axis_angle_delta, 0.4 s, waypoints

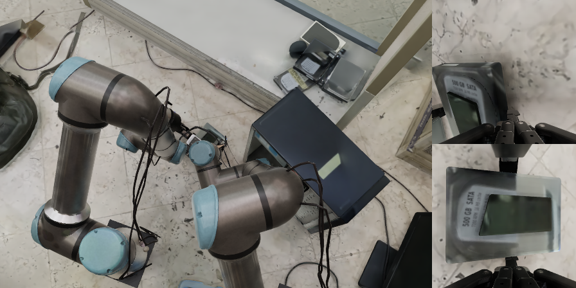R 433 128 51, 28 -7 -96, 90 -34 29, 0. L 478 247 44, 10 -51 -85, 44 79 -42, 0. Camera 69 1 1436, 28 10 -96, 34 -94 0

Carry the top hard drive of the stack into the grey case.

right position: -0.6 -0.2 0.6; rotation: 0.59 -0.76 -0.28 1.1
left position: -0.8 -1.3 0.3; rotation: -0.51 0.06 -0.86 1.0; gripper: 0.0
